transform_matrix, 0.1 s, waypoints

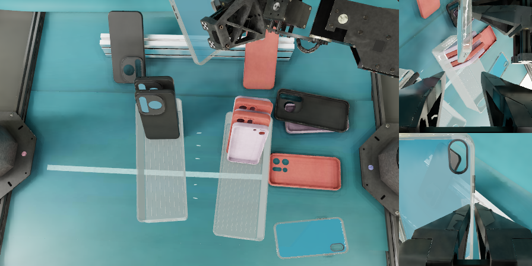R 203 -39 303, 53 61 -59, 70 -71 -11, 2. L 178 74 376, 1 -71 -71, -50 -61 61, 33. Camera -158 -31 790, 28 3 -96, 4 -100 -2
right matrix: 0.484 0.697 0.529 0.203 0.349 -0.708 0.614 -0.039 0.803 -0.112 -0.586 0.303; gripper: 0.002
left matrix: 0.864 -0.503 0.006 0.178 -0.352 -0.613 -0.707 0.074 0.359 0.609 -0.707 0.376; gripper: 0.033

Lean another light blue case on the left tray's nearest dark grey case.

right matrix: 0.490 0.710 0.507 0.194 0.368 -0.695 0.618 -0.034 0.790 -0.116 -0.601 0.296; gripper: 0.000
left matrix: 0.862 -0.507 0.001 0.178 -0.359 -0.613 -0.704 0.075 0.357 0.606 -0.710 0.375; gripper: 0.034
